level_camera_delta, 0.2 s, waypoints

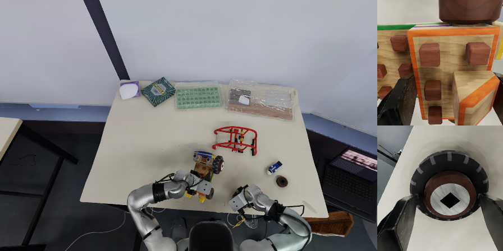R 253 982 138, -1 100 0, -51 -1 86, 62. L 36 893 184, 35 94 5, -34 17 -93, 63. Camera 1021, 0 88 48, 100 0 0

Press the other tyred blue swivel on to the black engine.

R499501500500500500497 L500500500500500500487
